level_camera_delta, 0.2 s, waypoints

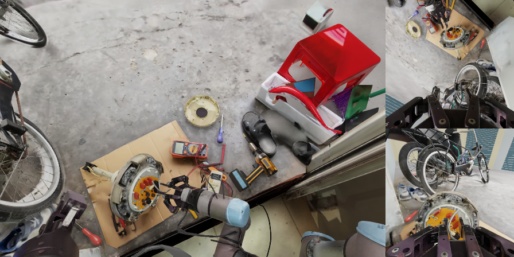R -111 853 151, -83 45 31, 32 -7 95, 26. L -236 419 31, -42 74 53, -53 27 -80, 57. Camera 1138, 0 91 42, 100 0 0

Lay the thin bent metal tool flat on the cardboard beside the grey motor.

R519515507499501497475 L500500500500500500501
